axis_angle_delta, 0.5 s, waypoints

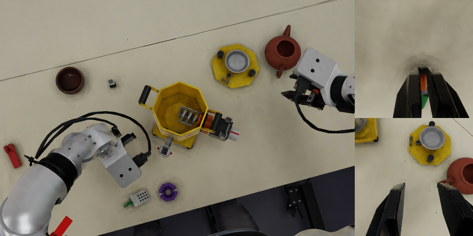R 301 -231 136, 43 47 -77, 75 -66 1, 35. L 270 147 23, 0 0 -100, -40 91 0, 7. Camera 139 34 833, 21 -5 -98, -22 -97 0

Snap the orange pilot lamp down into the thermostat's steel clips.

right position: -1.4 7.5 6.0; rotation: 0.52 -0.58 0.62 38.4; gripper: 2.0
left position: -0.1 -5.1 11.0; rotation: -0.87 0.47 0.16 29.3; gripper: 0.0
